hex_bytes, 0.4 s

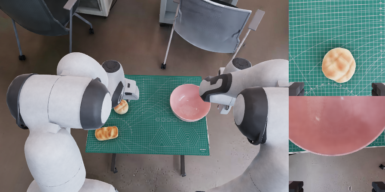R 358 979 499, 0 100 0, 10 0 100, 77. L -123 1002 504, 0 100 1, 100 0 -5, 78. Camera 1120, 0 89 46, 100 0 0

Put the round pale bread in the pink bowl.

7ED84D87580480066200083C81D8828057D8802000
